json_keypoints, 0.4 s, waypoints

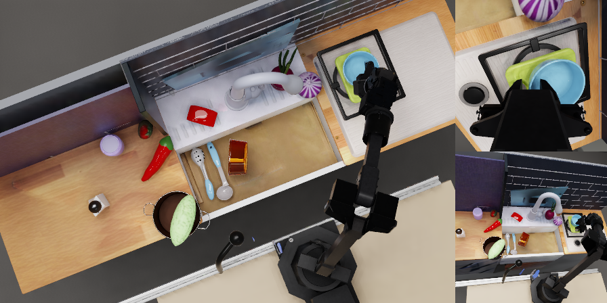R 307 -229 57, 20 -5 -98, 94 -26 21, 23. Camera 189 117 1278, 8 -2 -100, -37 -93 -1
{"arm": {"points": [283.3, -222.6, 174.4, 287.1, -223.5, 52.5, 327.8, -234.8, 61.5]}}

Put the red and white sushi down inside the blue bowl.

{"arm": {"points": [279.7, -222.0, 199.7, 280.1, -221.0, 77.3, 325.5, -233.6, 86.8]}}
